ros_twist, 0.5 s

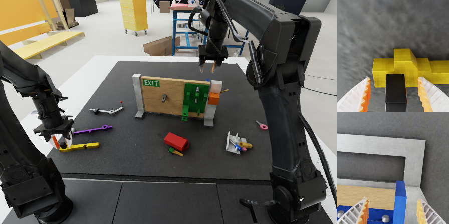R 461 -153 223, 24 -1 -97, -7 -100 -1, 40. L 218 402 29, -26 -4 -97, 15 -99 0, 37. Camera -123 -2 487, 76 2 -65, 2 -100 0

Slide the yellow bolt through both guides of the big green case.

right_twist: {linear: {x: 0.000, y: 0.000, z: 0.000}, angular: {x: 0.00, y: 0.00, z: 0.00}}
right_gripper: {position: 0.040}
left_twist: {linear: {x: 0.001, y: 0.001, z: -0.001}, angular: {x: 0.00, y: -0.01, z: 0.00}}
left_gripper: {position: 0.000}
